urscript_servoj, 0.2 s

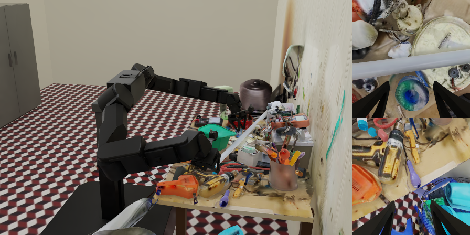R joints -40 66 22 -80 -79 60 78, 543 -417 161, 35 38 -86, 86 -49 14, 53. L joints 58 -50 -61 78 78 -2 -65, 656 304 48, 31 -28 -91, -42 -90 14, 65. Torso joints 200. Base. Camera 616 -1666 818, -15 93 -34, 99 16 0
servoj([-0.7002, 1.1465, 0.3891, -1.4008, -1.3867, 1.0505, 1.3610]) # right
rq_move(119) # right
servoj([1.0126, -0.8701, -1.0661, 1.3542, 1.3552, -0.0390, -1.1416]) # left
rq_move(90) # left
set_torso([0.200])
set_base([0.000, 0.000, 0.0000])

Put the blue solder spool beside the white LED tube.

rq_move(118) # right
servoj([1.0033, -0.8701, -1.0696, 1.3525, 1.3531, -0.0401, -1.1415]) # left
rq_move(86) # left
set_base([0.000, 0.000, 0.0002])
